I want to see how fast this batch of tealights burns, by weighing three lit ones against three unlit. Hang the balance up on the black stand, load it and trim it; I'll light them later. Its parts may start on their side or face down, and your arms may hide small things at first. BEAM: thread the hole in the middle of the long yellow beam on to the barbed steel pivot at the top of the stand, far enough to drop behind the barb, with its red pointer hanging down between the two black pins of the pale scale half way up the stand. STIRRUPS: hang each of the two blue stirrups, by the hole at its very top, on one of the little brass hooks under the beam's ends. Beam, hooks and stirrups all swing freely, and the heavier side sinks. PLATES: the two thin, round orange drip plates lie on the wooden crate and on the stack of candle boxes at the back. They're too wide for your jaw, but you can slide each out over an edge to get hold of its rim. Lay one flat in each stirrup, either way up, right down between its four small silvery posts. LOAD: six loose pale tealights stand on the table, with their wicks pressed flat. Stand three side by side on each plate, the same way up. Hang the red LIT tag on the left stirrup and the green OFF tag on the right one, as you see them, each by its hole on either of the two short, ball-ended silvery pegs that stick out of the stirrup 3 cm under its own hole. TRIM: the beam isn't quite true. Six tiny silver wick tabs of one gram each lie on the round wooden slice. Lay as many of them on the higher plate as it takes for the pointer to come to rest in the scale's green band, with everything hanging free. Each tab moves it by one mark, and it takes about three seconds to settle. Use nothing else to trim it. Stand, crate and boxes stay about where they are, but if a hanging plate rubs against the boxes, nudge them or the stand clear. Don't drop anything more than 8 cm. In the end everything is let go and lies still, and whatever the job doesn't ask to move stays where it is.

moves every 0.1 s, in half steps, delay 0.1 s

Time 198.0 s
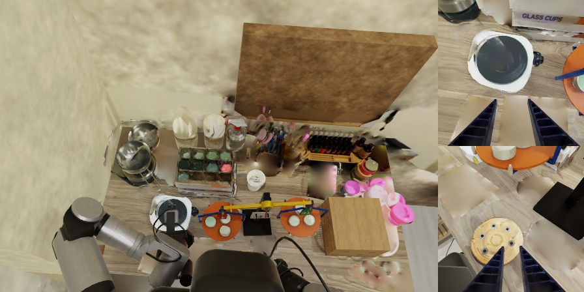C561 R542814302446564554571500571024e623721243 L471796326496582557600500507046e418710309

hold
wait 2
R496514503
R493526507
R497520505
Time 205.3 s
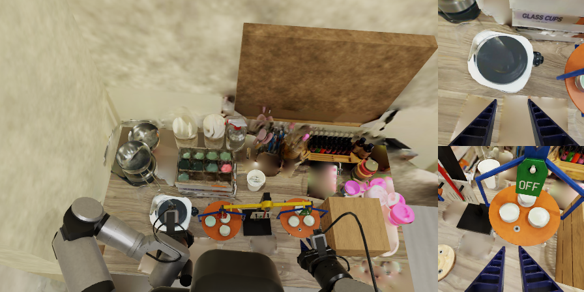C561 R579789314479564574596499529021e628691237 L471796326496582557600500507046e418710309

R456528471498488502500
R447534473500486500500
R446536471498486502500
R449536472498488502500
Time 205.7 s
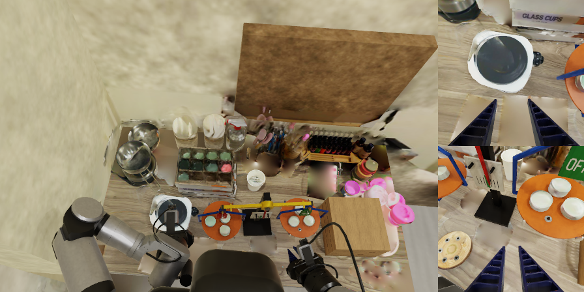C561 R569795308471564571593500538021e627700233 L471796326496582557600500507046e418710309

R446538471500488500500
R446536471498488500500
R449536472498488500500
R447538473500488500500
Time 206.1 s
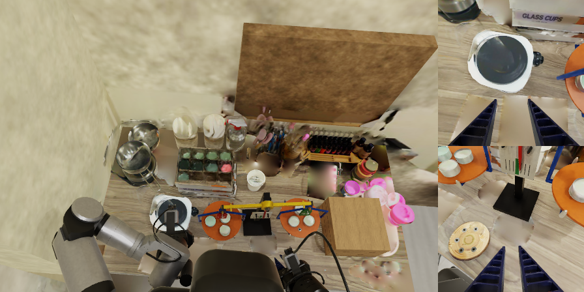C561 R558802303465565568589500547021e625711231 L471796326496582557600500507046e418710309

R448538470500490500500
R455534475500492500500
R462528480498492500500
R471522483498492500500
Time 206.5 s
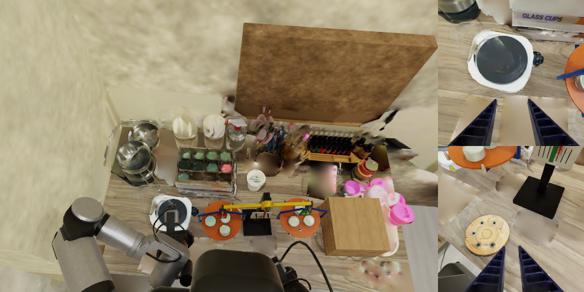C561 R548809298460565565585500553021e622720229 L471796326496582557600500507046e418710309

R477518486
R480516487500496500500
R486510492
R491510493500498500500
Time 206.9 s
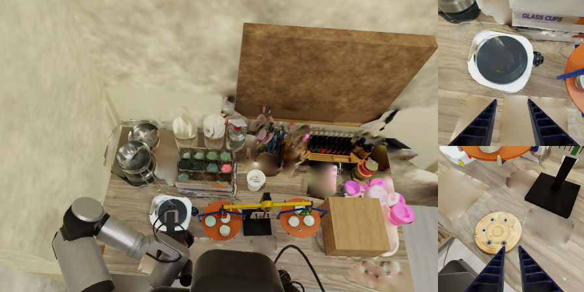C561 R544811295458565563583500555021e621723229 L471796326496582557600500507046e418710309

R491508495
R491510493500496500500
R491508493
R491508493
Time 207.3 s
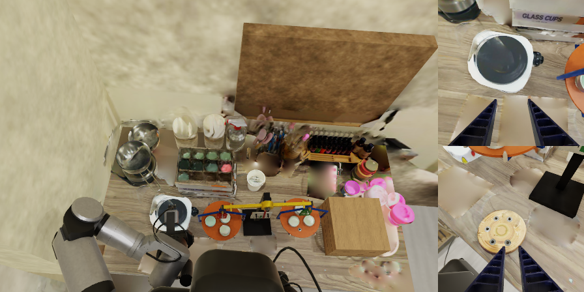C561 R542813294457565563582500557021e620725228 L471796326496582557600500507046e418710309

R489508494500498500500
R493508495
R498504498
hold
